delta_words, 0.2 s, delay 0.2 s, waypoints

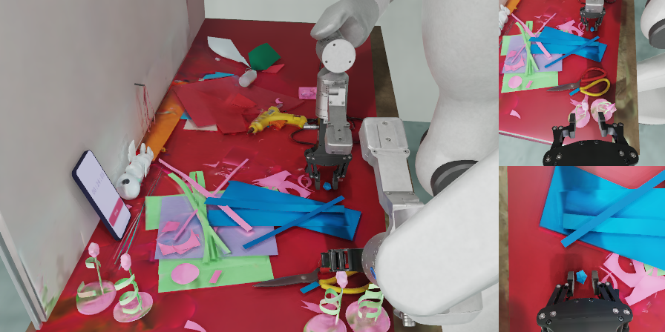R 153 644 837, 0 97 -22, -100 0 -3, 27. L 133 482 468, -5 71 70, 100 0 7, 34. Camera 661, 0 59 81, 100 0 0

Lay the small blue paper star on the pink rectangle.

R right 1 down 2 near 1 tipaway 0 close 1 L right 0 tipaway 0 open 2
